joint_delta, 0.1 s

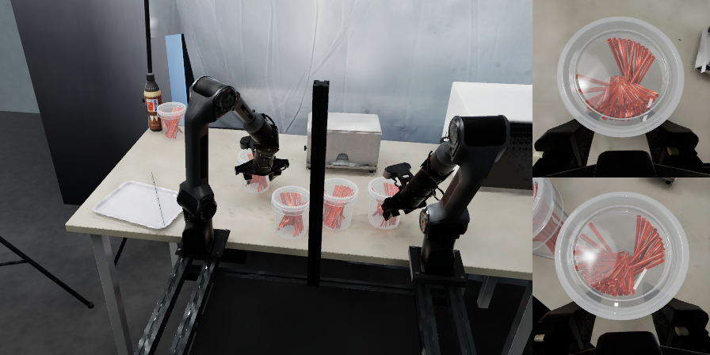R joints 9 67 -10 49 20 -71, 175 -219 61, 38 28 -88, 59 -81 -1, 64. L joints -40 98 -41 48 34 -102, 296 190 61, 46 20 -86, 41 -91 0, 64. Camera -966 -34 836, 85 14 -52, 16 -99 0

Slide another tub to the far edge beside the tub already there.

R510569468635480345499 L549555438521523464501
